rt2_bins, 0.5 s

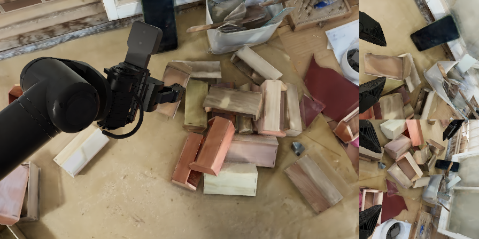R 266 -436 200, 73 34 -59, 41 -91 -1, 95. L 538 -70 141, 41 -42 -81, -67 -74 4, 62. Camera 153 17 944, 33 -11 -94, -31 -95 0

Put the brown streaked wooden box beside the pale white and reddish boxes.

0 128 128 128 128 128 128 0 139 103 117 143 111 135 19
